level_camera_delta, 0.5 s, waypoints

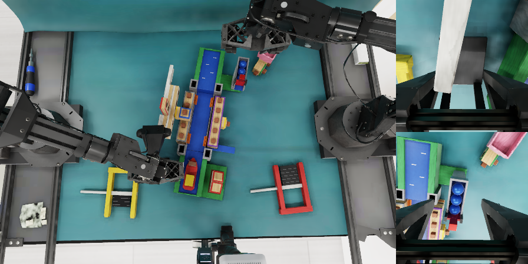R 130 584 340, 1 98 21, 100 0 -3, 62. L -115 774 33, 0 100 -1, 100 1 4, 51. Camera 800, 0 98 21, 100 0 0

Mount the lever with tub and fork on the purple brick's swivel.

R583582560506559499501 L500500500500500500485
